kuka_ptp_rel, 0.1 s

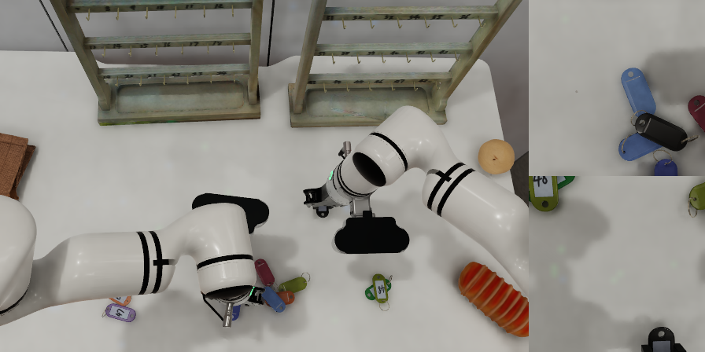R joints 62 98 -142 -51 72 61 220, 417 -140 42, 13 7 -99, -3 100 7, 21. L joints -74 -113 157 66 -70 -63 -73, 260 12 40, 0 0 -100, -15 -99 0, 37. Camera 151 3 866, 36 -5 -93, -2 -100 4

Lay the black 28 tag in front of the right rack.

R: PTP_REL {A1 0.03, A2 0.17, A3 0.01, A4 0.31, A5 0.01, A6 -0.12, A7 -0.15}
R: GRIP(15.7)
L: PTP_REL {A1 0.06, A2 -0.46, A3 -0.01, A4 -1.24, A5 -0.17, A6 0.33, A7 0.86}
L: GRIP(36.6)
